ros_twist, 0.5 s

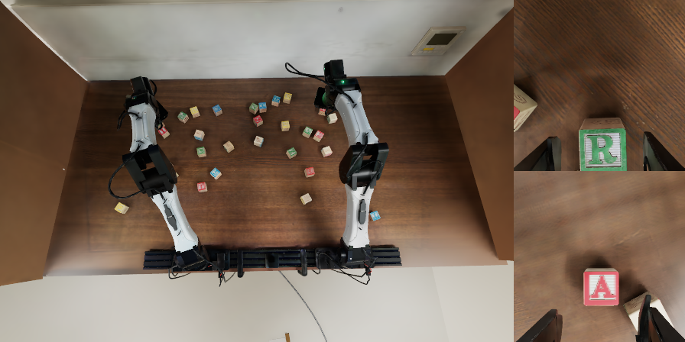R 578 -229 84, 38 -11 -92, -26 -97 1, 47. L 535 457 51, 26 30 -92, 73 -68 -1, 47. Camera 38 53 933, 30 0 -95, -1 -100 0

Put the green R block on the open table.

right_twist: {linear: {x: 0.000, y: 0.000, z: 0.000}, angular: {x: 0.00, y: 0.00, z: 0.00}}
right_gripper: {position: 0.047}
left_twist: {linear: {x: 0.002, y: 0.001, z: -0.031}, angular: {x: 0.00, y: -0.01, z: 0.00}}
left_gripper: {position: 0.047}
